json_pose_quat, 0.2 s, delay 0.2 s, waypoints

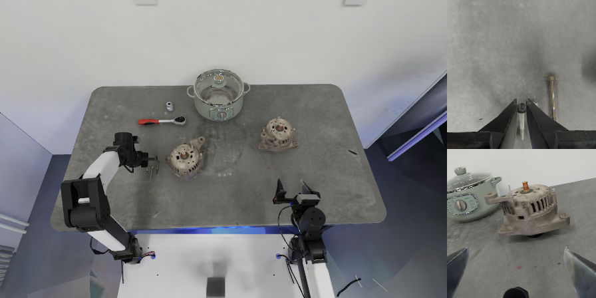R 233 -275 155, 98 13 -17, 8 -97 -25, 88. L 368 310 46, 35 -14 -93, -4 -99 14, 8. Camera -107 -16 979, 50 -1 -86, 0 -100 1
{"right": {"position": [0.233, -0.275, 0.155], "rotation": [0.123, -0.764, 0.049, -0.631], "gripper": 0.088}, "left": {"position": [0.368, 0.310, 0.046], "rotation": [0.070, 0.981, -0.007, 0.180], "gripper": 0.008}}

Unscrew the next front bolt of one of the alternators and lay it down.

{"left": {"position": [0.378, 0.307, 0.033], "rotation": [0.068, 0.980, -0.012, 0.186], "gripper": 0.000}}
